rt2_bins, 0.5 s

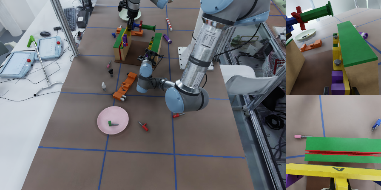R 524 -46 243, 23 -4 -97, -17 -99 0, 21. L 388 104 92, 0 -88 -48, -94 16 -29, 45. Camera 377 1112 1026, 3 -58 -82, -100 -4 0

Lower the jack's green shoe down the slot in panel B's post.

0 128 128 128 128 128 128 254 128 125 126 128 128 128 121
